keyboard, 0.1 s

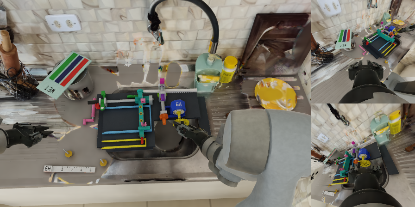R 98 848 376, -41 60 69, 84 54 3, 63. L -376 790 326, 37 79 49, 80 0 -60, 22. Camera 952, 0 88 48, 100 0 0

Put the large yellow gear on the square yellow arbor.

R> x41
